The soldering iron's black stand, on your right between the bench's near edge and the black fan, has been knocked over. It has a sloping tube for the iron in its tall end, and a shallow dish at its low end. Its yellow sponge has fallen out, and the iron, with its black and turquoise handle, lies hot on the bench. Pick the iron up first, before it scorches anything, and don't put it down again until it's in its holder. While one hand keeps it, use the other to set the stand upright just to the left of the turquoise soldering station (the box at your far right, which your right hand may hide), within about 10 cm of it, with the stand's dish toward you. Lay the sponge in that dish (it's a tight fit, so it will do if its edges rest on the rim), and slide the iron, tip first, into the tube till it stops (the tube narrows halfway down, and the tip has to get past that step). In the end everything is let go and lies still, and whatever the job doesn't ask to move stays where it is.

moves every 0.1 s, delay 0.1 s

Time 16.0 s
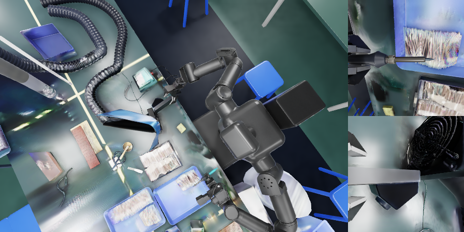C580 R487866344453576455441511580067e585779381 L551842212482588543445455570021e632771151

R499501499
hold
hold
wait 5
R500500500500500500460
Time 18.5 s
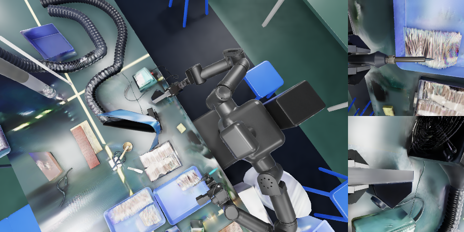C580 R486859355434573483448473581026e595775377 L551842212482588543445455570021e632771151

R491499505512503510490
R492501502512503511490e498506499
R491501501512503511490e495507500
R492503500513503509490
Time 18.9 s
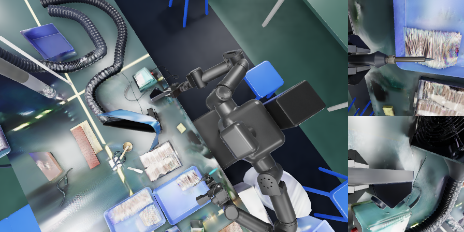C580 R482859358423564500458450576026e594777376 L551842212482588543445455570021e632771151

R492505499513503508490
R494502497508502505490
R495502496507502504490
R494501498509502505490
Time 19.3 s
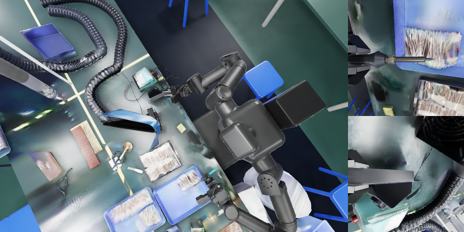C580 R480861359419557513466435568026e592782375 L551842212482588543445455570021e632771151

R493503496508502505490
R495502497505501503490
R496501497504501503490
R495500499505501504490
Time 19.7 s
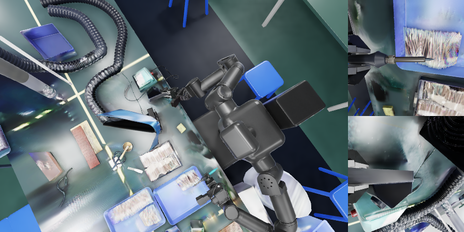C580 R479863358417551520470428562026e590786374 L551842212482588543445455570021e632771151

R495502497505501503490e492508499
R496501498505501503490
R495500497504501503490
R496501498504501503490
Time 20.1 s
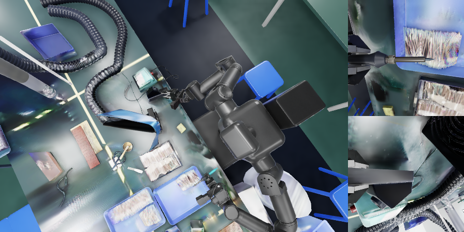C580 R478864358416547525474423557026e588789373 L551842212482588543445455570021e632771151

R496499498503501503490
R497500499503501502490
R496500499504501503490
R496501499504501503490
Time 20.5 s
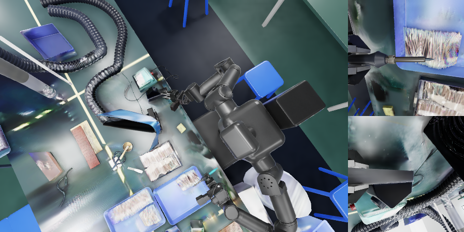C580 R477865357415543528477419553026e586792372 L551842212482588543445455570021e632771151

R496501498504501503490
R496500498504501503490
R497501498504501503490
R497501499505501503490
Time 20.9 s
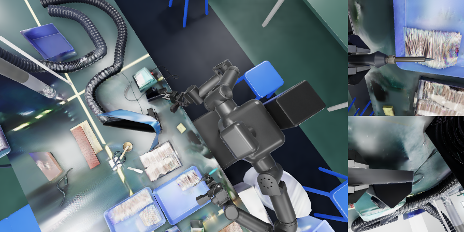C580 R476866357414539532480415549026e585795370 L551842212482588543445455570021e632771151

R497500499503501502490
R497498499
R498497500
R499497500
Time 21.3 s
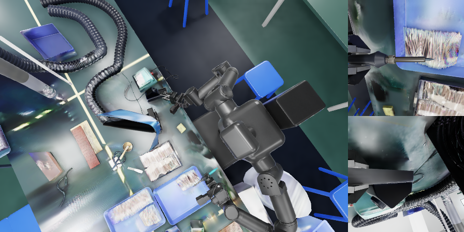C580 R476867356413537534481414547026e584797369 L551842212482588543445455570021e632771151

R499497500
R499498500
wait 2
R499500500
R499502499500499501490
R500504499500498501490
R501504499
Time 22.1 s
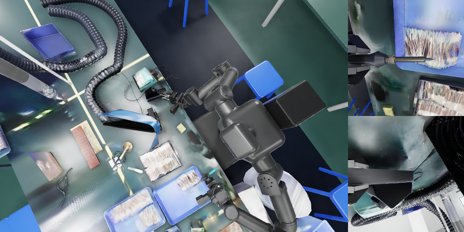C580 R475867356412536533482413547026e584797369 L551842212482588543445455570021e632771151

R502504499501498500490
R502505499
R502506500501498500490
R501504499
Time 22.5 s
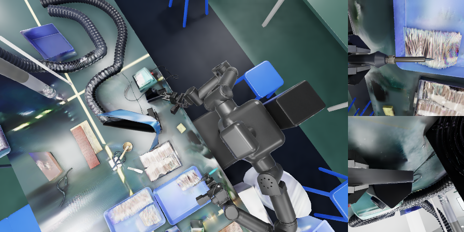C580 R475868356411535531482413546026e583797370 L551842212482588543445455570021e632771151

R501504499500499501490
R501505499500498501490
R502505499
R502505499
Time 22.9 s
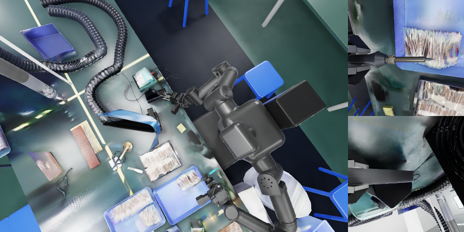C580 R475868355410532529483412545026e583797370 L551842212482588543445455570021e632771151

R503505499
R500500500500500500490
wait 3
R500499501500500500509
R499497502
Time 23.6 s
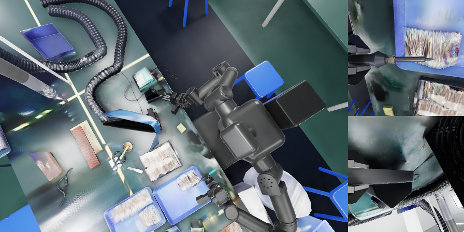C580 R475868355410532529483412545026e583797370 L551842212482588543445455570021e632771151

R499496504499500499520
R501497504497500498520
R508500504491500496524
R514503503485500493514
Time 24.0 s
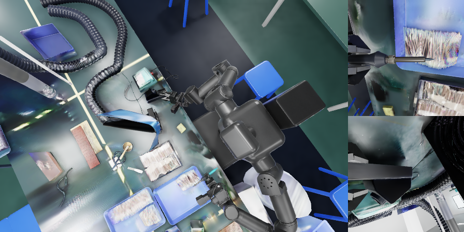C580 R475867356410536527481416551049e585794371 L551842212482588543445455570021e632771151

R517502503491500495509
R517500501498500498500
R514502498
R511494498494503493500
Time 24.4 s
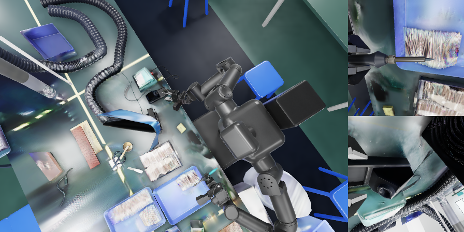C580 R480866356412541523478421557058e589789372 L551842212482588543445455570021e632771151

R510485498489506488500
R507476499488507487508
R507476500489506487508
R506475499488505489510
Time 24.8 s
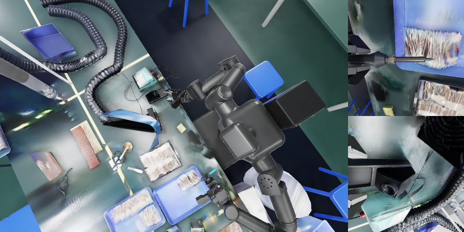C580 R483859355424561522471437572064e593785373 L551842212482588543445455570021e632771151

R508476498487504490506
R509476498486499495506e512473507
R509477498484494500500e517458510
R514482501485492500505
